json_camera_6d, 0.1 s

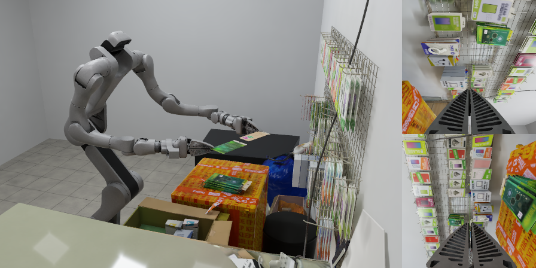R 48 69 1799, 100 2 -1, -2 94 34, 4. L 316 -14 2006, 61 27 -75, 0 -94 -34, 0. Camera 855, 0 -94 -34
{"right": {"position": [0.048, 0.069, 1.799], "rotation": [-0.013, 0.339, -0.941, -0.017, 0.941, 0.339], "gripper": 0.004}, "left": {"position": [0.316, -0.014, 2.006], "rotation": [0.793, -0.208, 0.573, -0.004, -0.941, -0.338], "gripper": 0.000}}

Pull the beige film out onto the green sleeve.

{"right": {"position": [0.076, 0.080, 1.828], "rotation": [-0.006, 0.344, -0.939, -0.079, 0.936, 0.343], "gripper": 0.000}, "left": {"position": [0.316, -0.014, 2.006], "rotation": [0.793, -0.208, 0.572, -0.002, -0.941, -0.338], "gripper": 0.000}}
